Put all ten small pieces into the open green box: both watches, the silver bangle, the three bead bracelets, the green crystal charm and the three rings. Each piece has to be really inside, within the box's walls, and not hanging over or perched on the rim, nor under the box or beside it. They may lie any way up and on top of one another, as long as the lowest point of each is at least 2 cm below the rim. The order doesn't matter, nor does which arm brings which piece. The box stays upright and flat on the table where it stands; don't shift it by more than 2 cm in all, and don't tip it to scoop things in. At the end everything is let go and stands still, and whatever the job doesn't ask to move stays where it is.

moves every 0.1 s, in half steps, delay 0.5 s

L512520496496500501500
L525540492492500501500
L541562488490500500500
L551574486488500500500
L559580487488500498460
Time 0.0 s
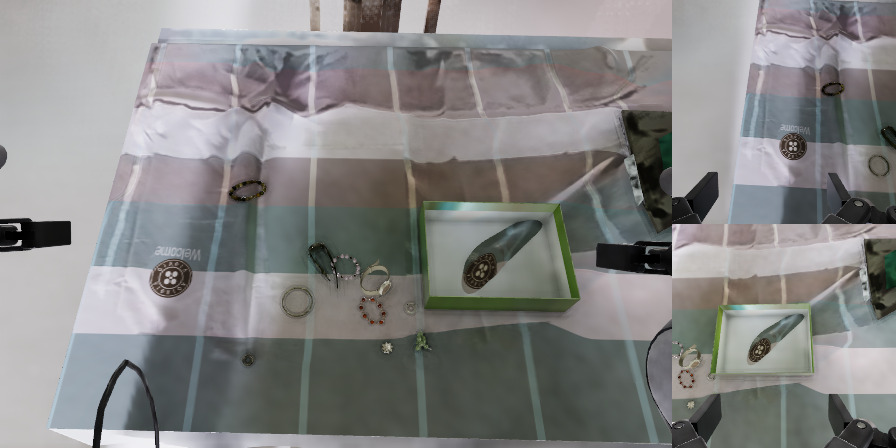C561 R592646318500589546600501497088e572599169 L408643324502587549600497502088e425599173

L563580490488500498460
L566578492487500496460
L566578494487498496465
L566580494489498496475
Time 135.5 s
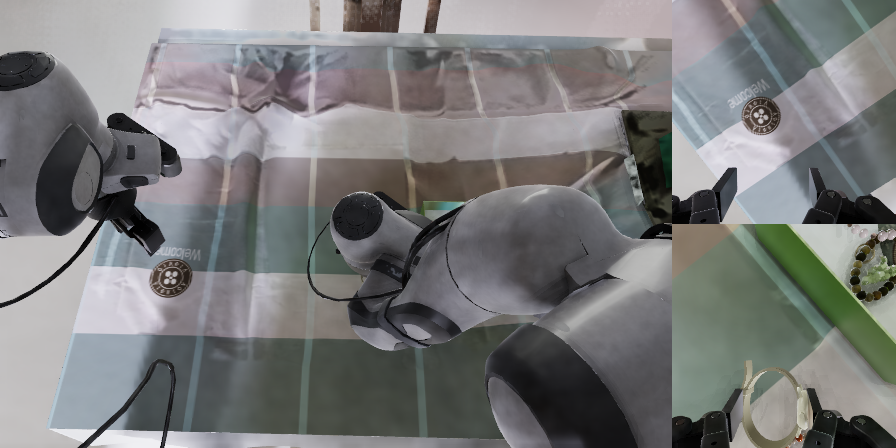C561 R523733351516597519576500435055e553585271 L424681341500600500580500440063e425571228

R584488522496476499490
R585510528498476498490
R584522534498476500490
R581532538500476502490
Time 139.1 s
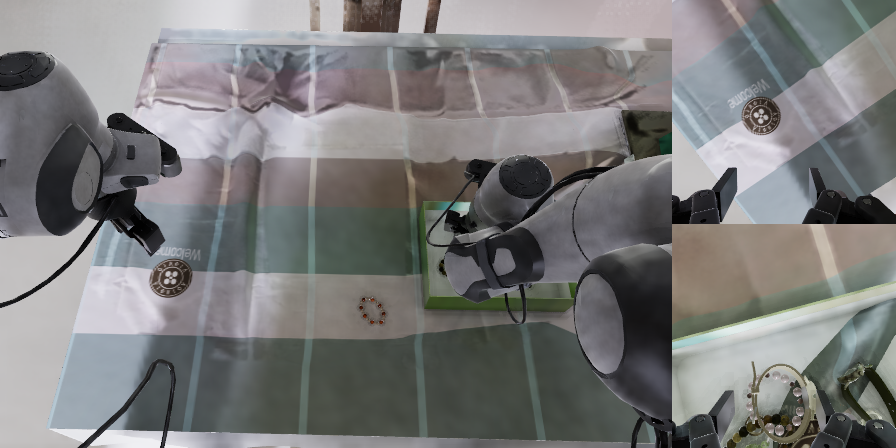C561 R571734369507597523596500472070e571587279 L424681341500600500580500440063e425571228

R499496496
R499496496
R499496496
R499496496
R499498496
R501498496
R503500495
R503500495
R503500495
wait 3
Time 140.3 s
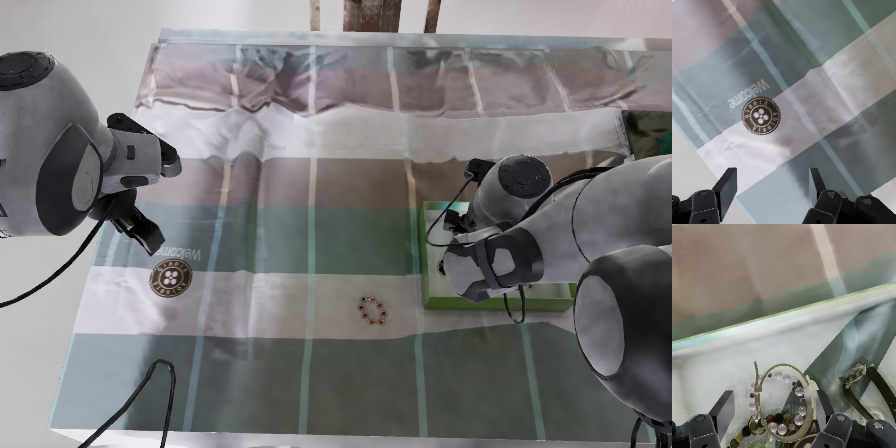C561 R570734369507597523596500472070e571586278 L424681341500600500580500440063e425571228

hold
R493478497
R489456494
R460424474496484501500
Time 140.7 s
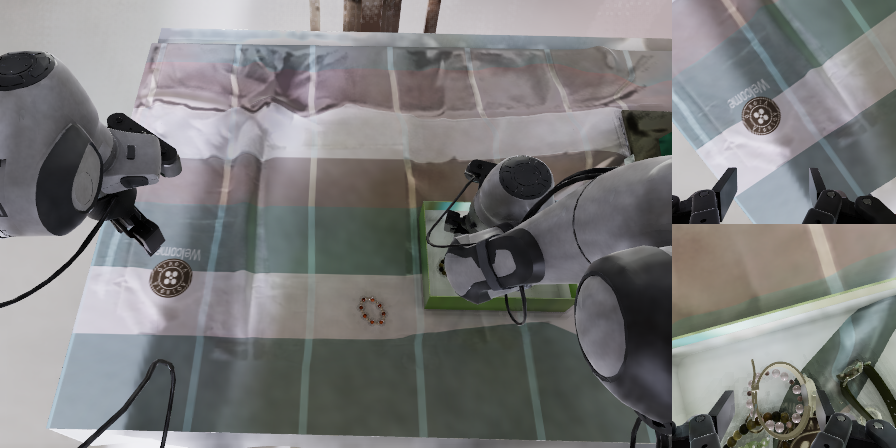C561 R571734368507597523596500471070e571586278 L424681341500600500580500440063e425571228

R434400453492470501500
R420402441488462504500
R419412435488460504500
R430432436488460502500
R434452439488462502500
R434470441490462500500
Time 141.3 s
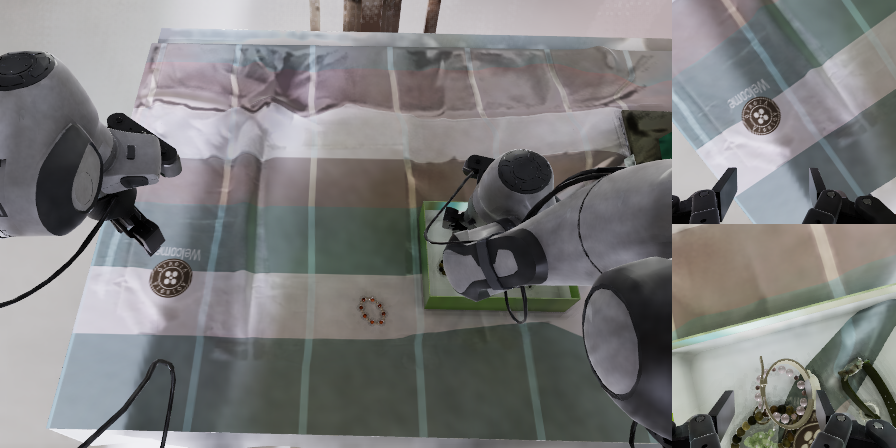C561 R568729368507597523597499474070e570583273 L424681341500600500580500440063e425571228

R431482444490462500500
R427494444490462500492
R421504445490464500492
R421514447490464500493
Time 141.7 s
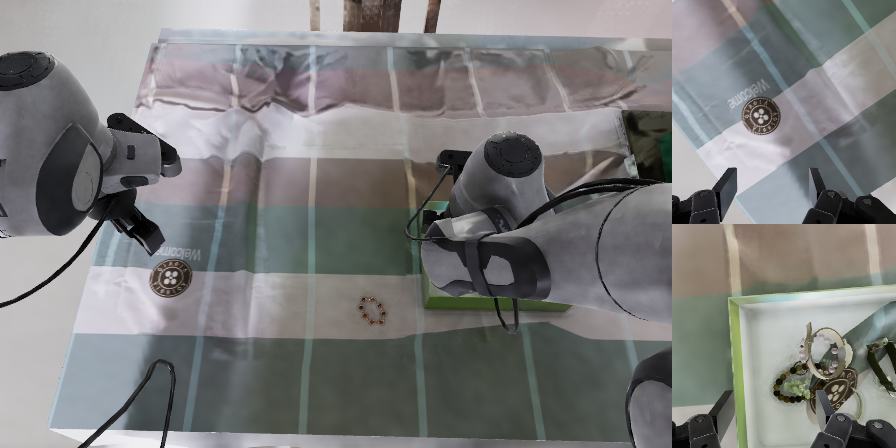C561 R554716359502598518600500493070e570577260 L424681341500600500580500440063e425571228

R421522449490464500500
R424532451490462500500
R426540455490462500500
R429552460490462500500
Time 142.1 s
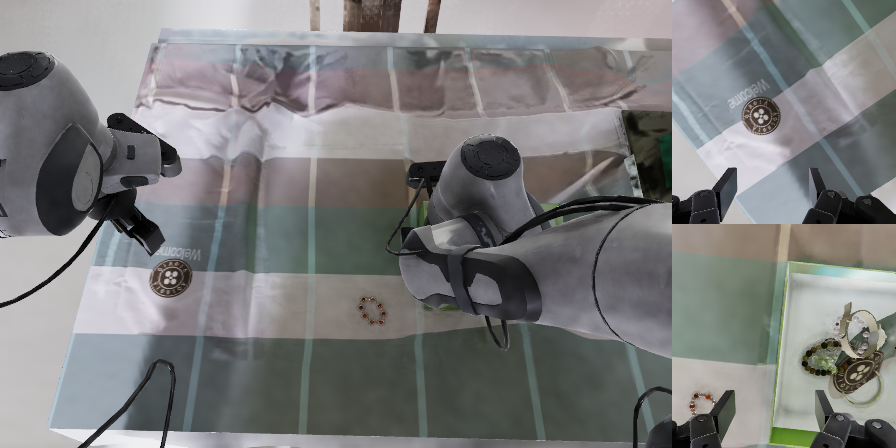C561 R544713350500599513599499510065e569575254 L424681341500600500580500440063e425571228

R432564464488464498500
R442574474490466498500
R451574485491468497500
R460570500494472499500
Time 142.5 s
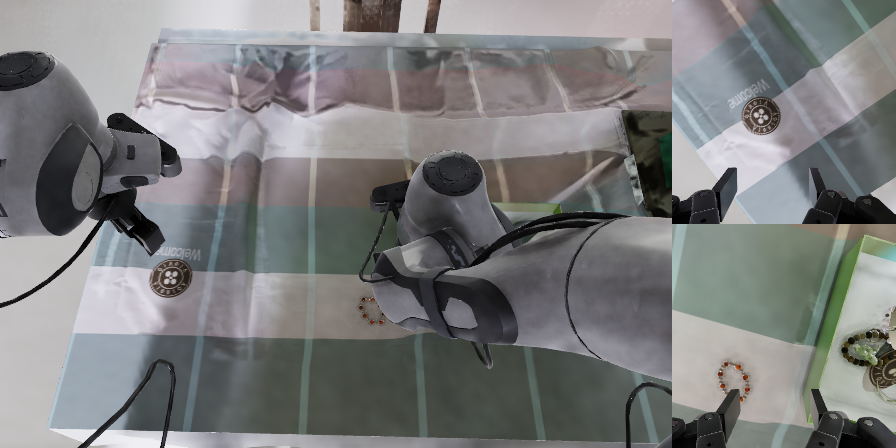C561 R532716342499600508596499528062e567575254 L424681341500600500580500440063e425571228

R468550513496480501500
R475546522498486502500
R480540525501490504500
R482540525503492504500
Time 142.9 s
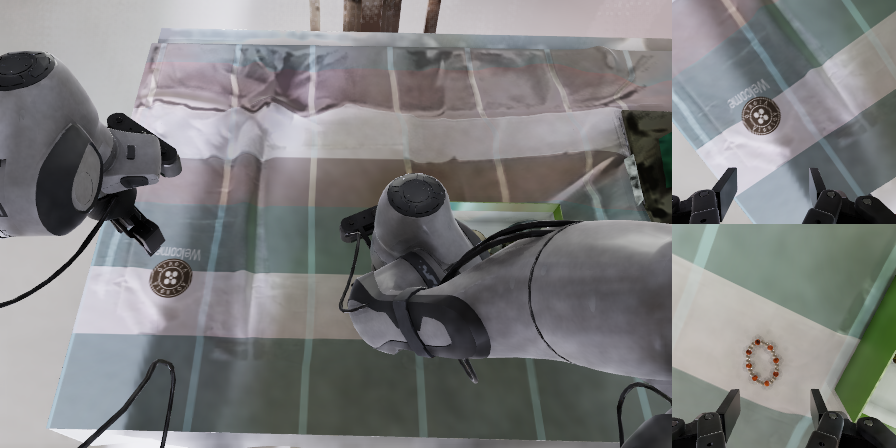C561 R524723333500600502590499543062e564576257 L424681341500600500580500440063e425571228

R483538523503494504500
R485536522503494504500
R486534524503496504500
R486534524
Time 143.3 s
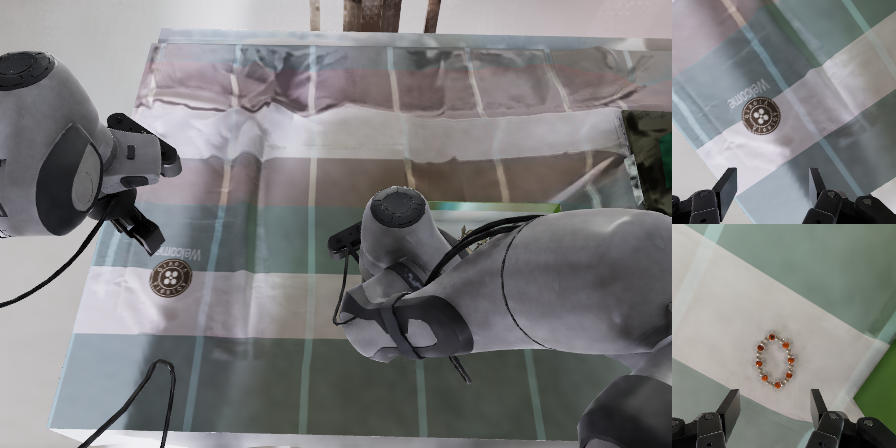C561 R521730331502600499587499550062e562579263 L424681341500600500580500440063e425571228

R486532524
R486528524
R486522524
R486518524
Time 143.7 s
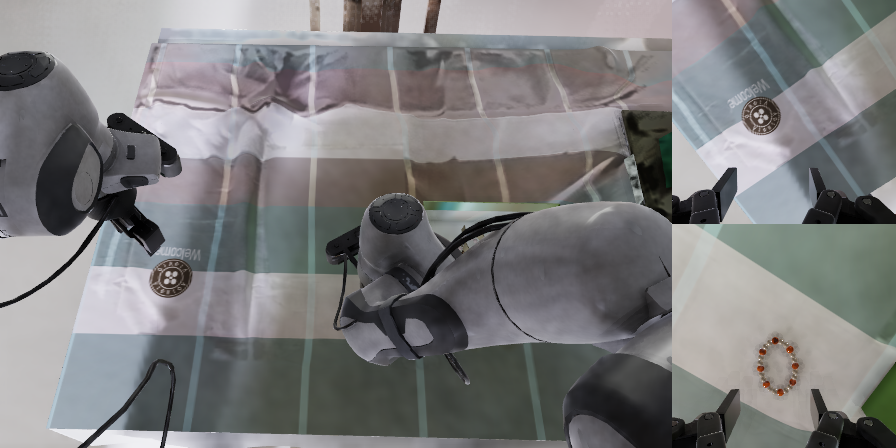C561 R520734330501600498586500551062e561580266 L424681341500600500580500440063e425571228

R486514524
R487512524
R489512520
R492510513
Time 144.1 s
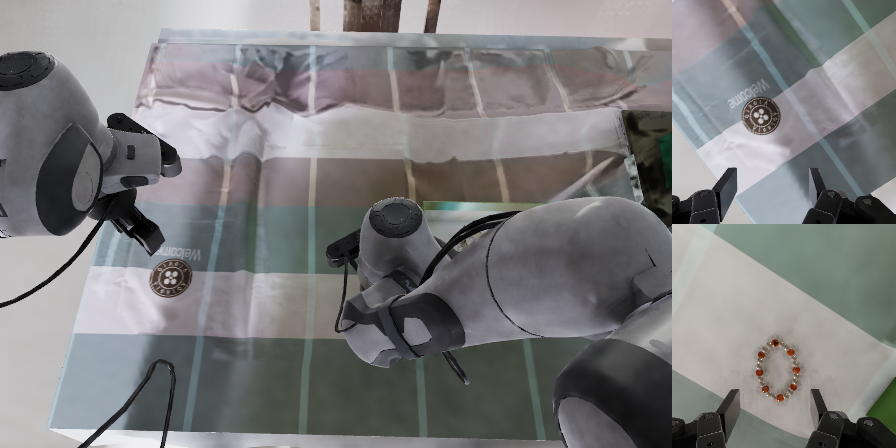C561 R520736330501600498586500552062e560581268 L424681341500600500580500440063e425571228

R495508507
hold
hold
R502496498
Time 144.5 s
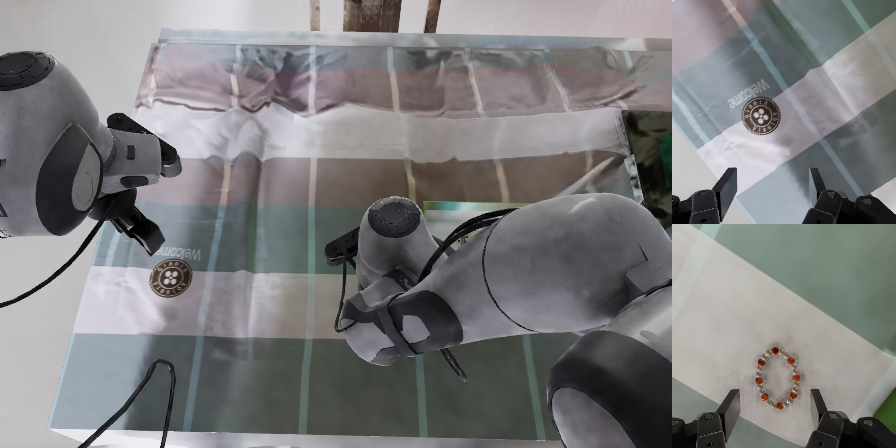C561 R519737332500600499585500552062e560582270 L424681341500600500580500440063e425571228

R502494498
R504494497
R504494497
R504494497
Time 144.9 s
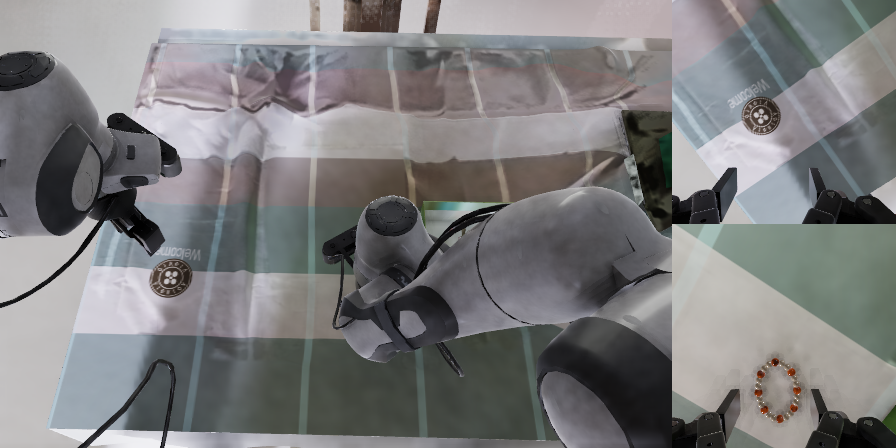C561 R518739333500600499585501552062e559584272 L424681341500600500580500440063e425571228

R502494498
R502494498
R504496497
R504496497
R503498495
R503498495
R503500493
R503500495
R501500496
hold
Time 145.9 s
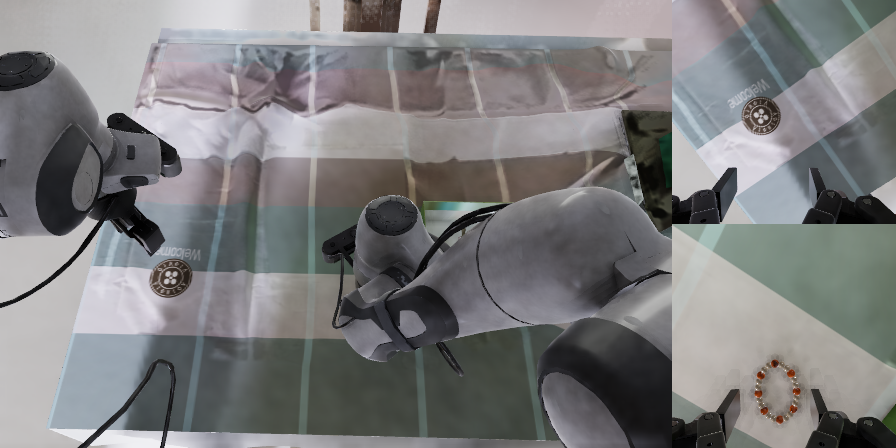C561 R518738334500600500585500552062e559584272 L424681341500600500580500440063e425571228

hold
hold
hold
R500502502
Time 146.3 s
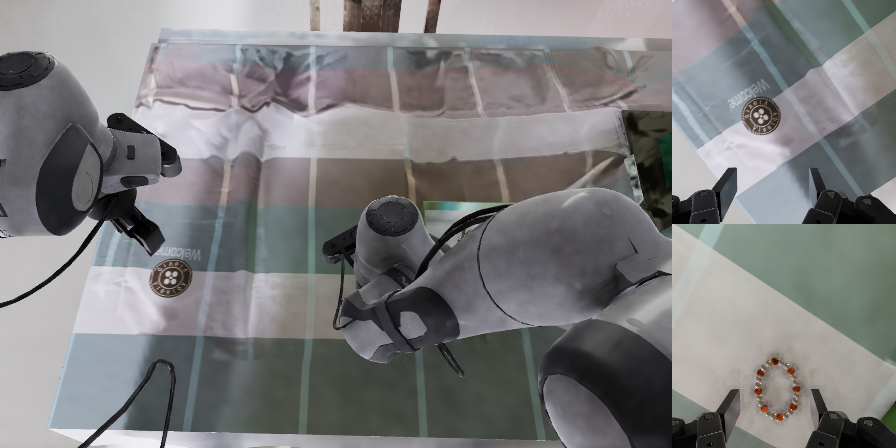C561 R519738333500600500585500552062e559583271 L424681341500600500580500440063e425571228

hold
R500508502
R500514502
R500520502
R498526502
R499528504
R497526505
R495524507
R493520507
R491516509
R491514509
R491514509
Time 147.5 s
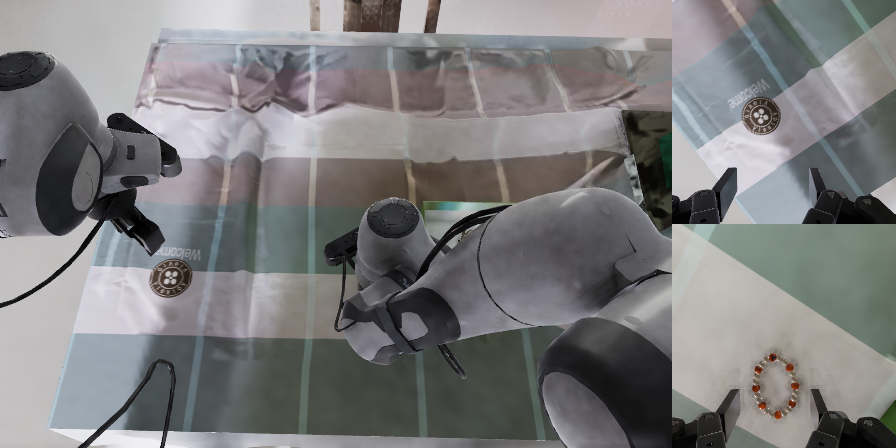C561 R520739333500600499585500552062e559584272 L424681341500600500580500440063e425571228

R493514507
R493512507
R495508507500500500460
R497502507500500500460
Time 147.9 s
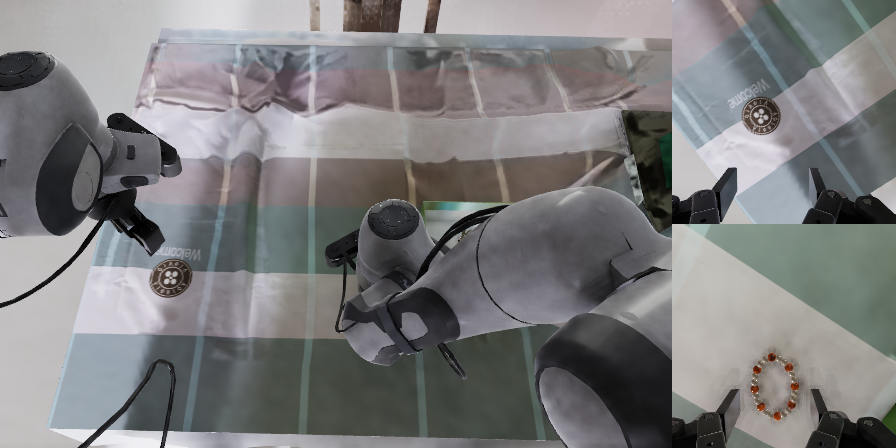C561 R520740332500600499585500552062e559584273 L424681341500600500580500440063e425571228

R499500504500500500460
R500498502500500500460
R502498500500500498460
R502498498500500498460
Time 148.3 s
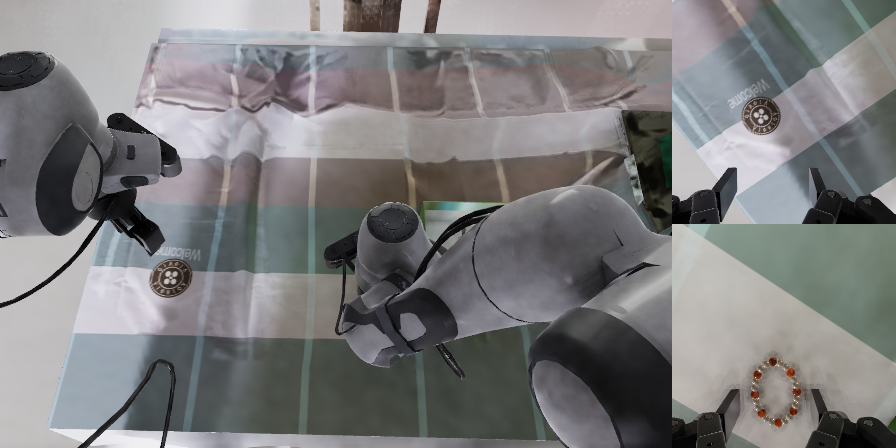C561 R519742333500600500585500552061e559585274 L424681341500600500580500440063e425571228

R502498498500500498460
hold
hold
hold
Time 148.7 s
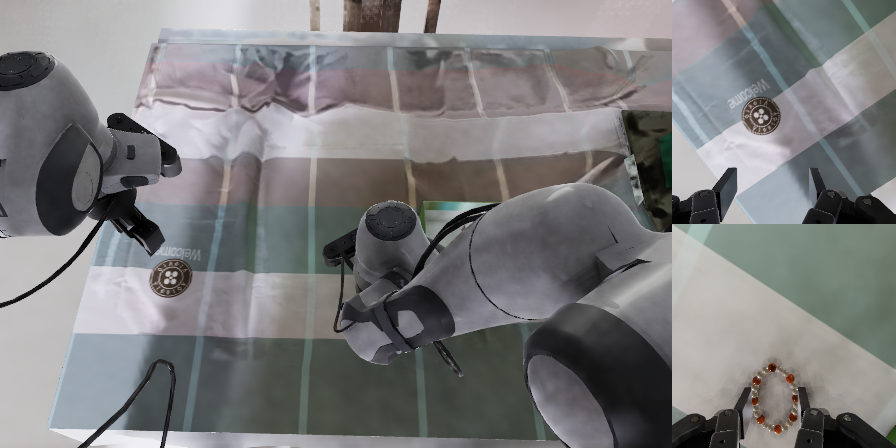C561 R519742334500600500585500552040e558586275 L424681341500600500580500440063e425571228

hold
hold
hold
hold
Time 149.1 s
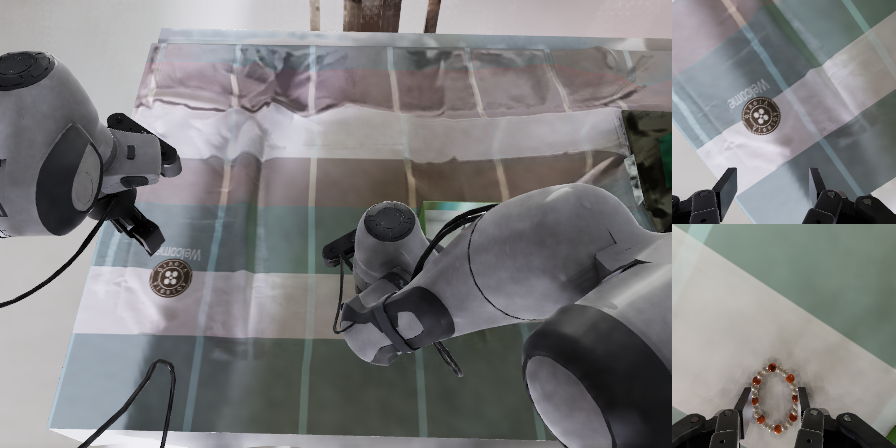C561 R519742334500600500585500552040e558586274 L424681341500600500580500440063e425571228

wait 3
R500474498
R498450498
R502404500500504502490
R506366501500508502490
R544358508501512504490
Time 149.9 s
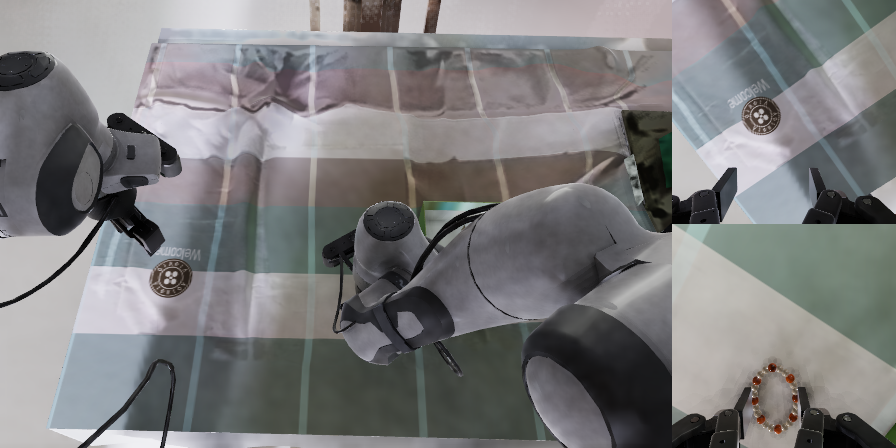C561 R519742334500600500585500552040e558585274 L424681341500600500580500440063e425571228

R583362516501514504490
R601394515501514504490
R605422510501512504490
R598450505501510504490
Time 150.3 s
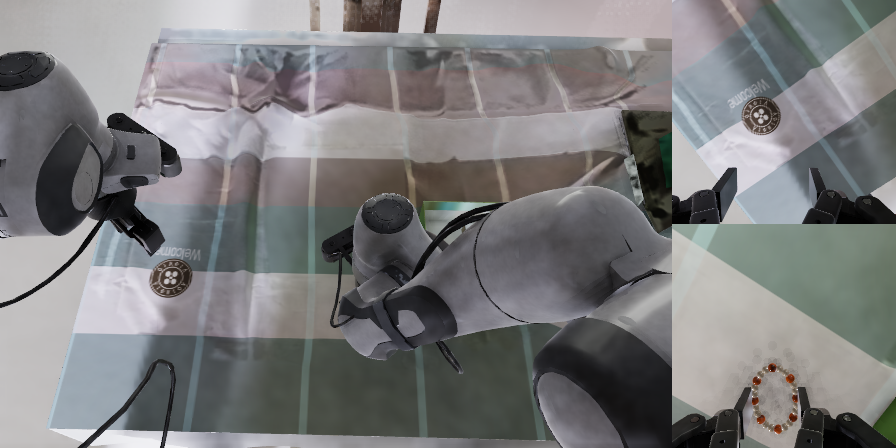C561 R519736334502600499586499551040e559583270 L424681341500600500580500440063e425571228

R590466505499508504490
R590480507499508504490
R591488511499508504490
R591502513501508506490
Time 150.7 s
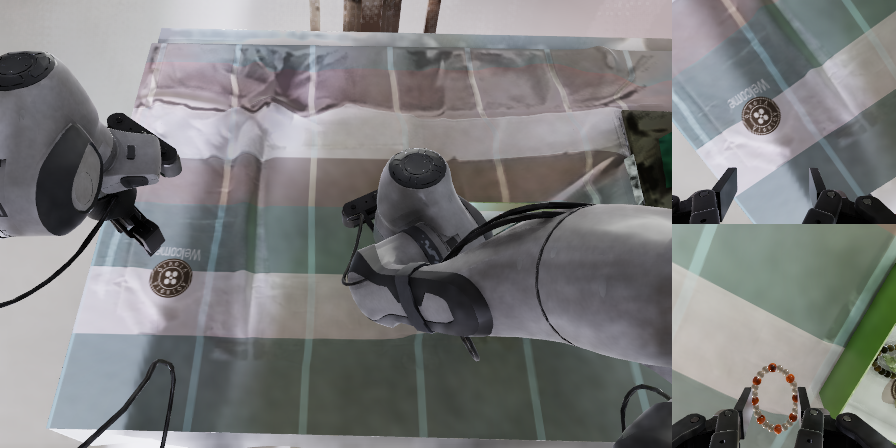C561 R529717339502600500590498544040e565576257 L424681341500600500580500440063e425571228

R591510514501506506490
R587524513501506506490
R584534518501508506490
R578548521501508506490
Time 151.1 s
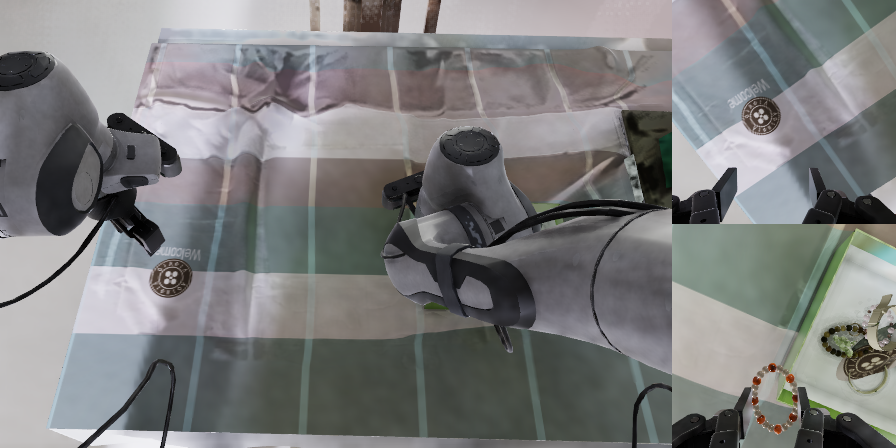C561 R543711342502600500593498538040e569574251 L424681341500600500580500440063e425571228

R577558525503508506490
R571572528503508506490
R565578529503508506490
R542564526503504504490
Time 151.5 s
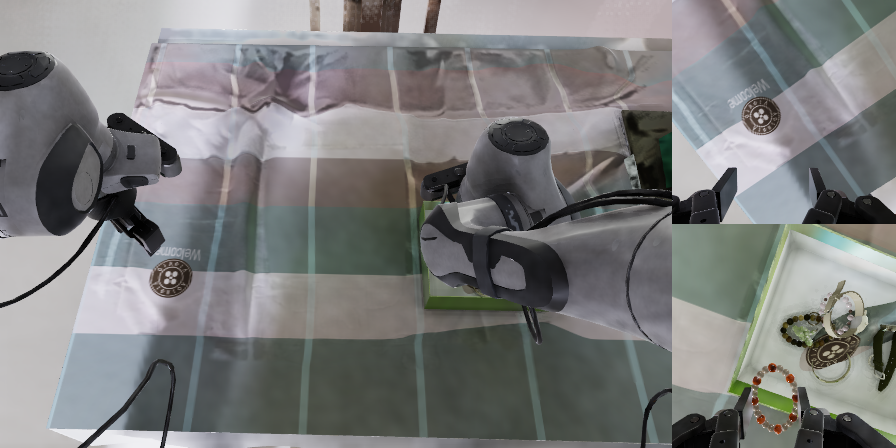C561 R557711344503600499594498533040e572574252 L424681341500600500580500440063e425571228

R530564526503502504490
R522560525505502503490
R520560525505502503490
R517550522505500503490
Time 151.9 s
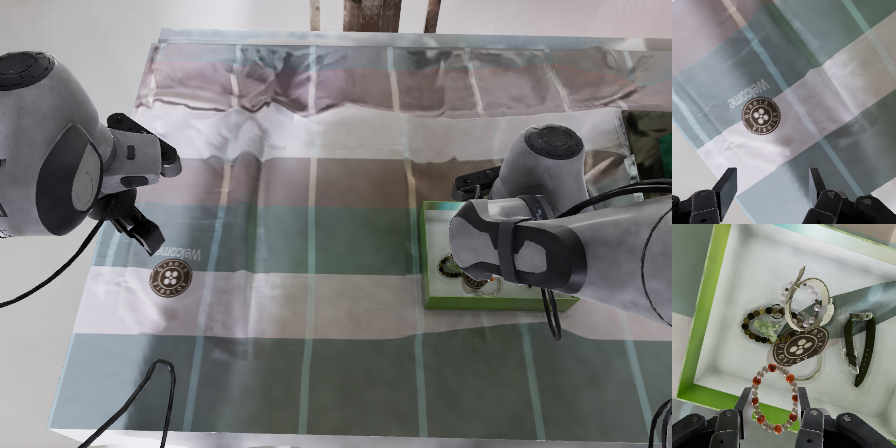C561 R570718346502600498596498527040e574575257 L424681341500600500580500440063e425571228

R515546520505500503490
R511542519505498503490
R509538517505498503490
R506536515505498503490
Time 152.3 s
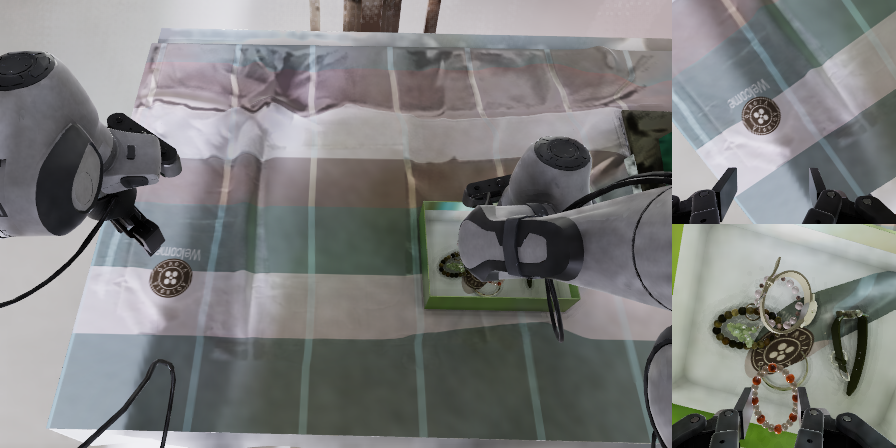C561 R575725347502600498597499524040e575578264 L424681341500600500580500440063e425571228

R506534515505498503490
R506532515505498503490
R506532515505498503490
R506528515505498503490
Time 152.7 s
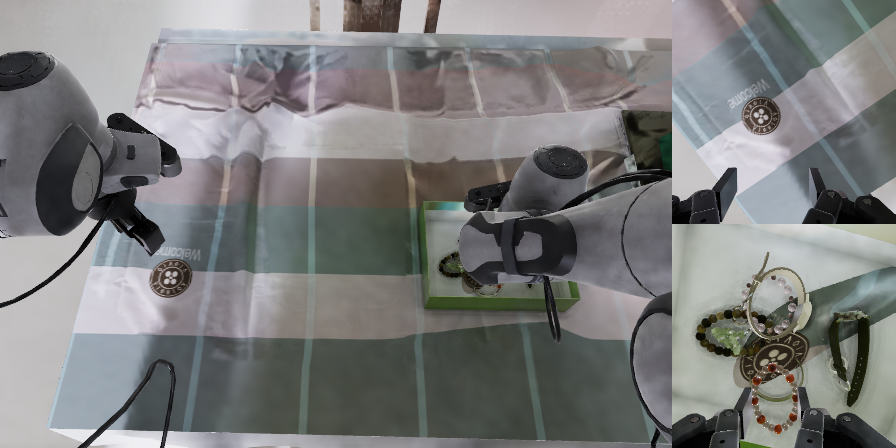C561 R576731348502600498597499523040e575580268 L424681341500600500580500440063e425571228

R506524515505498503490
R506518513505498503490
R506514513505498503490
R506512513505498503490
